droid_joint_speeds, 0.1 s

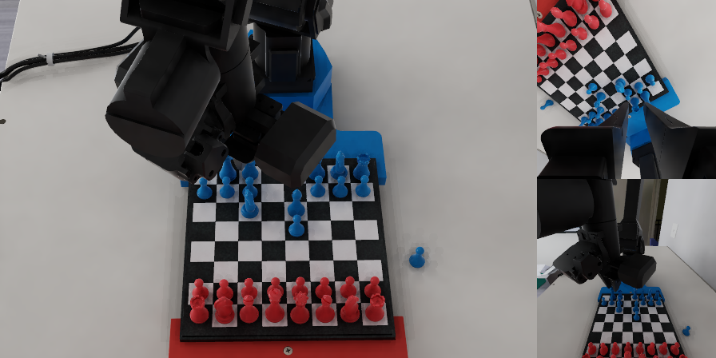R joints -23 71 37 -61 -2 14, 140 -50 86, -7 7 -100, -60 -80 -2, 18. Camera 582 -33 659, -58 2 -81, 3 100 0

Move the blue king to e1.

[-0.30, -0.07, -0.13, 0.02, -0.03, -0.17, 0.80]
